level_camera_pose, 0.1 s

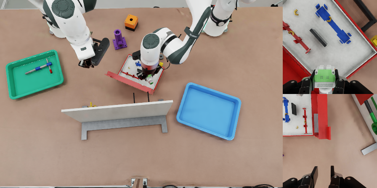R -248 772 435, -1 100 0, -40 0 -92, 30. L 29 962 442, 0 100 0, 91 0 41, 39. Camera 1043, -1 94 33, 100 1 0
R438693359499600500460500408030 L507741360500600500591500541039

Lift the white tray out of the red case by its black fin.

R449696364500600500460500408030 L514736358499600500589501545000
